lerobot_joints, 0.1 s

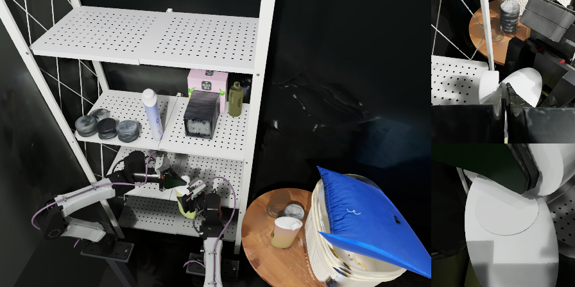R joints 9 23 17 2 -45 -2, 193 -76 209, 58 82 -4, 82 -58 -1, 48. L joints -42 63 49 5 38 5, 196 -81 291, 17 -98 -11, -99 -17 -1, 0. Camera -445 -310 1234, 67 11 -73, 16 -99 0
{"right_j1.pos": 9.5, "right_j2.pos": 22.6, "right_j3.pos": 17.4, "right_j4.pos": 1.6, "right_j5.pos": -45.1, "right_j6.pos": -1.7, "right_grip.pos": 55, "left_j1.pos": -41.6, "left_j2.pos": 62.7, "left_j3.pos": 49.3, "left_j4.pos": 5.5, "left_j5.pos": 38.4, "left_j6.pos": 5.3, "left_grip.pos": 0}

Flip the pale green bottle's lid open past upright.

{"right_j1.pos": 9.5, "right_j2.pos": 22.6, "right_j3.pos": 17.4, "right_j4.pos": 1.6, "right_j5.pos": -45.1, "right_j6.pos": -1.7, "right_grip.pos": 4, "left_j1.pos": -39.4, "left_j2.pos": 65.6, "left_j3.pos": 51.9, "left_j4.pos": 5.3, "left_j5.pos": 41.3, "left_j6.pos": 5.9, "left_grip.pos": 0}
